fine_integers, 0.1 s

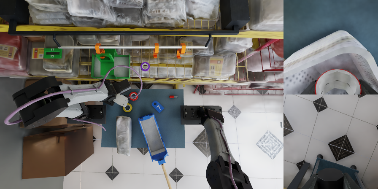R -484 -176 101, -25 -9 -96, -33 94 -1, 22. L 97 181 -27, 7 17 -98, -91 41 1, 36. Camera 0 -4 775, 13 2 -99, 1 -100 -2
-48360,-17585,10085,4770,-28317,742,2231,9684,18143,-2714,-16230,25050,1576,3616

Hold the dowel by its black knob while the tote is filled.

-48361,-17577,10084,4757,-28321,720,2000,9907,17703,-3021,-16197,25091,1388,0
